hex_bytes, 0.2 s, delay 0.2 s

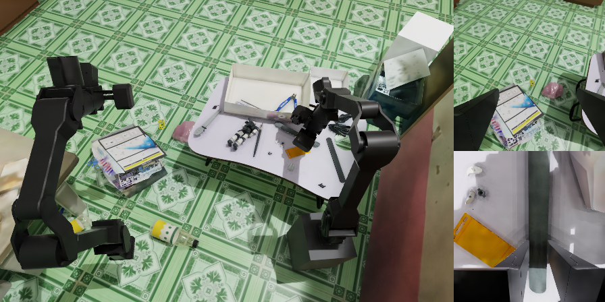R 275 854 540, -14 99 9, 56 0 83, 17. L -336 584 512, -3 64 77, 100 -1 4, 86. Camera 873, -1 87 49, 100 1 0

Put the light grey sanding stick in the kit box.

7E27CB77E800800800D89800800800800800800000
